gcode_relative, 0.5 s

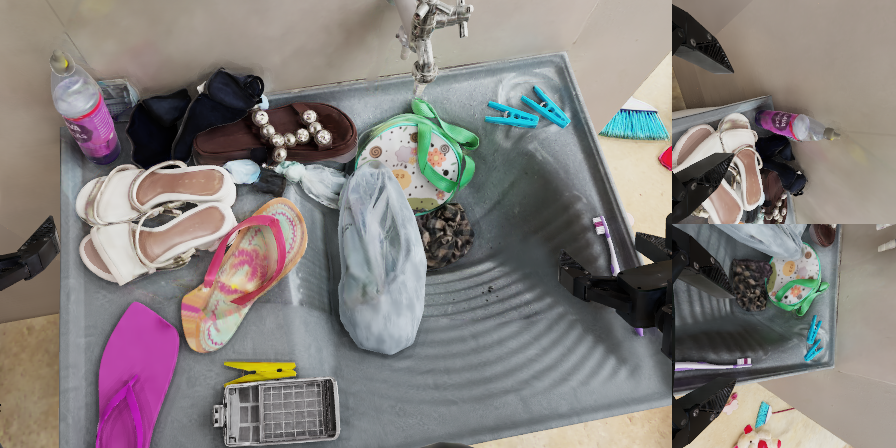R 336 -416 53, 71 0 -71, 3 -100 4, 103. L 481 336 135, 79 -21 -57, -26 -97 -1, 103. Camera 155 -17 769, 36 -6 -93, -18 -98 0

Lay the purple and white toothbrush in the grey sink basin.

T1 G91 G1 X-70.0 Y-31.3 Z0.5 A-3.2 B5.5 C-7.7 S103.0
